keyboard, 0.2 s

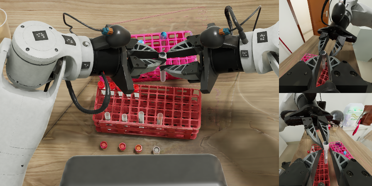R 42 657 403, -87 46 16, 17 -2 98, 30. L 33 638 401, 84 46 27, 30 0 -95, 15. Camera 859, -1 89 45, 100 1 0

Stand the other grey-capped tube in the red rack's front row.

R> x4 L> x15
